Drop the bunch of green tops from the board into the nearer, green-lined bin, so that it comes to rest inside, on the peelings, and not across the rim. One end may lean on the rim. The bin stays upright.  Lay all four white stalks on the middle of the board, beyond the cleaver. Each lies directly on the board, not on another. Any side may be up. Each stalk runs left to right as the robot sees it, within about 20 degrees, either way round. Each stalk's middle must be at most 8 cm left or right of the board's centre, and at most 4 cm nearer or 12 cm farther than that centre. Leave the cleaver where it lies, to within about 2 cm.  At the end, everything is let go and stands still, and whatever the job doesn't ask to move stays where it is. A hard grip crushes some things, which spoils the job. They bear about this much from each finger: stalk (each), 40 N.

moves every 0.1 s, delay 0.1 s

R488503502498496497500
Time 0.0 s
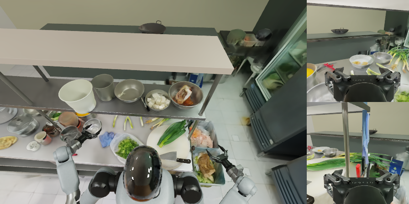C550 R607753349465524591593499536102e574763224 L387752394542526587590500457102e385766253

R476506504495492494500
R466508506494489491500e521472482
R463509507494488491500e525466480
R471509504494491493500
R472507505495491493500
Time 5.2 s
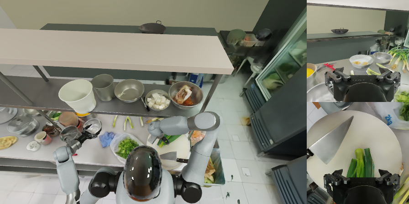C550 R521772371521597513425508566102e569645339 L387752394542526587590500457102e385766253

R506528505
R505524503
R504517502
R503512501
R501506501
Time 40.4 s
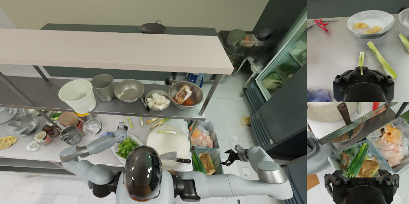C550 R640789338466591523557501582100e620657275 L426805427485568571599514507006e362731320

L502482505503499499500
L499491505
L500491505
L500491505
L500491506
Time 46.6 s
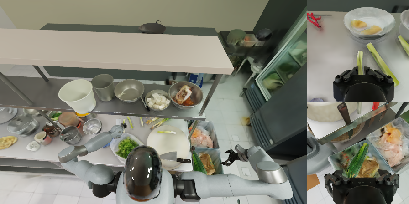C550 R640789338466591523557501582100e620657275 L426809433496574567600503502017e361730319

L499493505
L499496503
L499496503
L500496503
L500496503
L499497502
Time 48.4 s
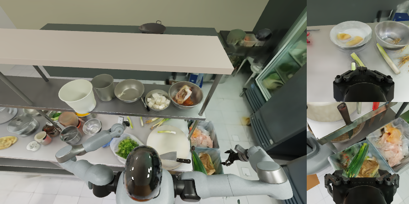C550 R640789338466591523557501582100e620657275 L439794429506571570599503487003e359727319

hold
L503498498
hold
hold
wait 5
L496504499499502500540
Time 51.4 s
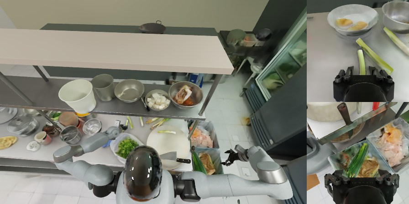C550 R640789338466591523557501582100e620657275 L431812429512574566598503479045e357723317

L501506496
L500506496
L500506496
L501504498
L501502499
hold
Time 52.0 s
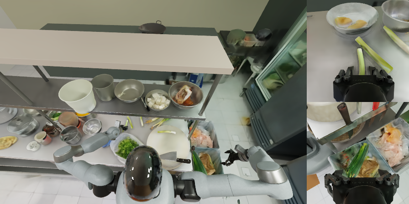C550 R640789338466591523557501582100e620657275 L431813428512574566598502479045e357723317

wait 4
L499502500
L499504500
L499505499
L500505498
L500505498
L500505498
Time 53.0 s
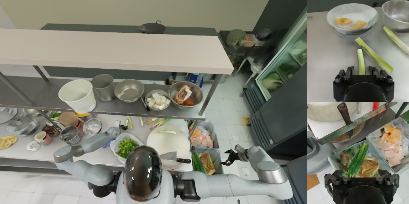C550 R640789338466591523557501582100e620657275 L431813429513574566598502479046e357723317

L499505497
L499505497
L499505497
L499505497
L499505497
L499505497
L499505497
L499505497
L499505497
L499505497
L499505497
L499503497
L499500497
L499501497499500501494
L500501497499501501494
L500501498499501500488
L499501499499500500488
L498501499500500500488
L497501500500500501488
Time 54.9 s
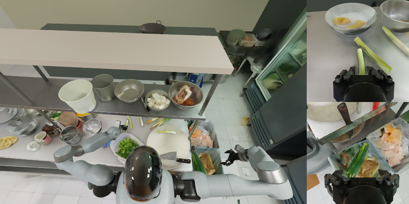C550 R640789338466591523557501582100e620657275 L432813428513574566598502478032e357723317

L497501500500500501488
L498501500500499501488
L498501500500499500488
L500501499499500500489
L501501499499500500490
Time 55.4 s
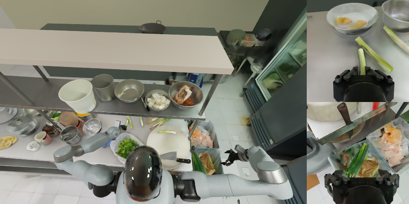C550 R640789338466591523557501582100e620657275 L431814428512574566598503479019e357723317

L500501499500500500494
L500501500500500500494
L501501499500500500494
L501501499500500500504
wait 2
L498500500
L497499501
L493498502
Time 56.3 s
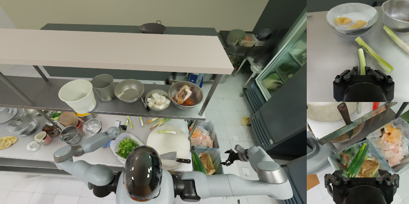C550 R640789338466591523557501582100e620657275 L431814428513574566598503478019e357723317

L490496504
L485494507
L483492510
L483488514
L486485516
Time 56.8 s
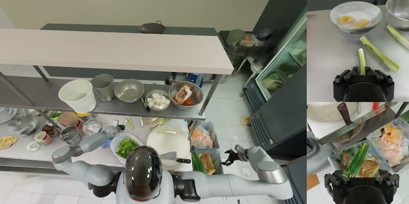C550 R640789338466591523557501582100e620657275 L426814429513576564597502478019e356721315

L491478517
L495471516
L500466515503500499500
L501467512503500499500e498488501
L504468510503500498500e498488501
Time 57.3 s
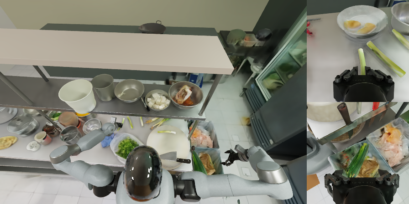C550 R640789338466591523557501582100e620657275 L422807432512576564598503478019e355719315

L503474505
L502485502
L503490504
L502492504
L502492504
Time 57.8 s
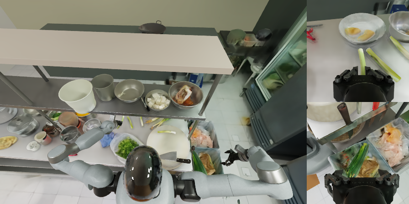C550 R640789338466591523557501582100e620657275 L422801433512575564598502478019e355716315

L503492504
L503492504
L502493504
L501495503
L501496502
L500497502
L500497502
L500498502
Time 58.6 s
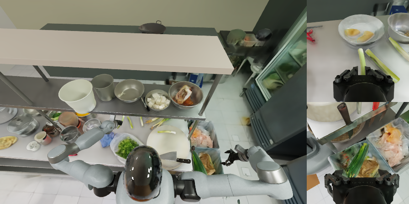C550 R640789338466591523557501582100e620657275 L423799434513575565598502478019e355716315

hold
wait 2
L506498498500502500500
L512497495501504500500
L523495490501508499500
L529494486501510498500
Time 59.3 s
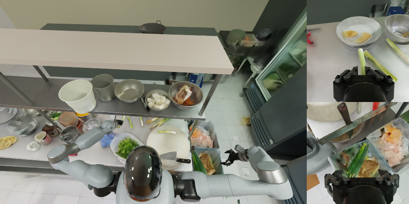C550 R640789338466591523557501582100e620657275 L426798433515574566597503474019e355716315

L531494484501511498500
L533495483501512498500
L529497485500510499500
L528498484500510499500
L533498482500512499500
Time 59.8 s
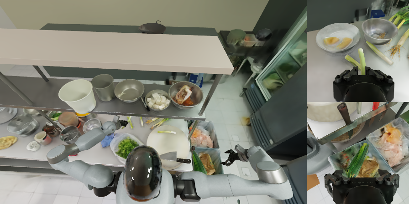C550 R640789338466591523557501582100e620657275 L441793428530571564590501457019e355715315

L535499479500512499500
L524501484499508500500e501494506
L524501484499508500500e502494507
L530499483501511500500
L535499479501512499500
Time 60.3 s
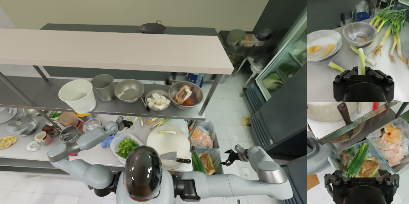C550 R640789338466591523557501582100e620657275 L457788421542568559580501441019e355714317

L524502483499508499500
L524501484500508500500
L529500482501510501500
L535499478500512500500
L523501484500508500500
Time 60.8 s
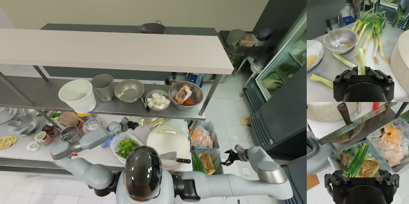C550 R640789338466591523557501582100e620657275 L471785415552566554571503429019e357714321

L522501485500508501500e505494511
L528500481501510501500e507493515
L535497479502512501500
L523502483500508501500
L523501484501508501500
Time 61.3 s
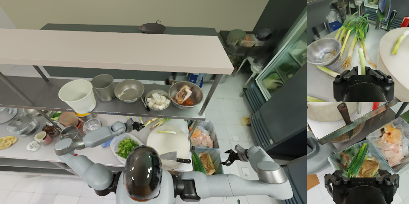C550 R640789338466591523557501582100e620657275 L485782409559565548559506419019e360713327

L527500482502509502500
L534498478502511501500
L522501483501508501500e508491513
L521502484502508502500e509489514
L526500482503509502500
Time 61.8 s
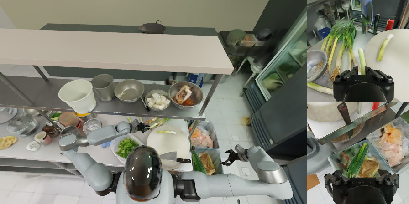C550 R640789338466591523557501582100e620657275 L497779403565563542547511412019e365712334

L533498478503511502500
L521501484502508502500
L521502485503508502500
L526502482503510503500e517488519
L533501478503511503500e522485523
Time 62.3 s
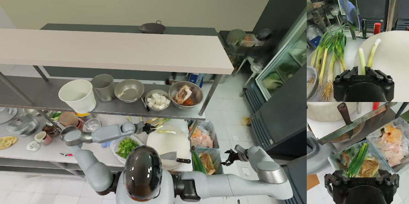C550 R640789338466591523557501582100e620657275 L511775396570562537532519407019e371711341

L520502486503507502500
L519505487504508503500
L525505484505510505500
L529504482505511505500e528482523
L523510485506510507500e530478522
